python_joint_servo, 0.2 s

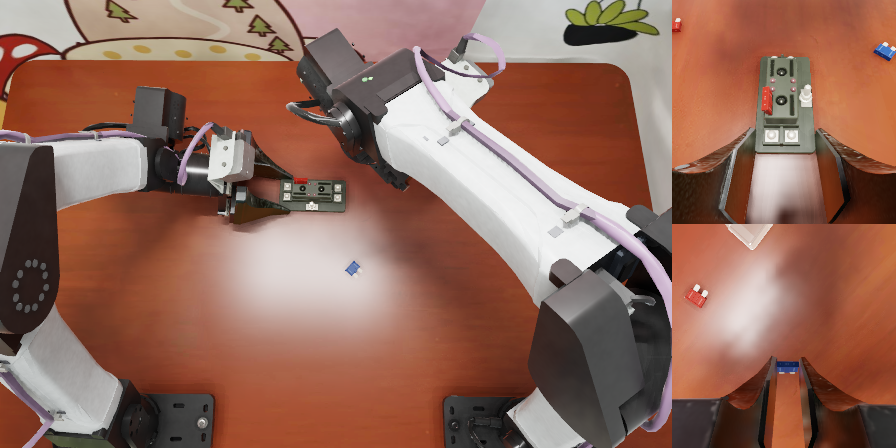R joints 34 111 85 -62 33 82, 338 -97 85, 34 -44 -83, -75 -66 4, 18. L joints -4 117 53 -14 76 76, 313 70 18, -2 -97 -24, -100 1 2, 48. Camera 103 -9 675, 24 0 -97, 1 -100 0
right.servo_j([0.598, 1.933, 1.484, -1.082, 0.585, 1.426])
right.gripper.move(0.018)
left.servo_j([-0.074, 2.043, 0.930, -0.242, 1.322, 1.328])
left.gripper.move(0.048)

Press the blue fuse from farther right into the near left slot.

right.servo_j([0.739, 1.859, 1.415, -0.998, 0.793, 1.382])
right.gripper.move(0.003)
left.gripper.move(0.038)
